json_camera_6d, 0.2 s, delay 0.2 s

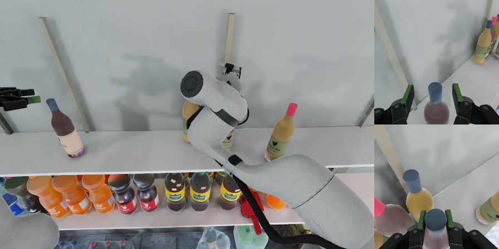R 171 -91 792, 47 2 88, 83 34 -45, 29. L -548 -104 720, 66 -23 72, 72 45 -52, 60. Camera 710, -1 -77 -64
{"right": {"position": [0.171, -0.091, 0.792], "rotation": [0.313, -0.939, -0.142, 0.826, 0.343, -0.448], "gripper": 0.029}, "left": {"position": [-0.548, -0.104, 0.720], "rotation": [0.204, -0.864, -0.460, 0.723, 0.450, -0.524], "gripper": 0.060}}

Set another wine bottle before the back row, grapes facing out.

{"right": {"position": [0.156, -0.107, 0.782], "rotation": [0.326, -0.920, -0.217, 0.779, 0.392, -0.489], "gripper": 0.000}, "left": {"position": [-0.547, -0.103, 0.719], "rotation": [0.194, -0.869, -0.456, 0.723, 0.441, -0.533], "gripper": 0.060}}
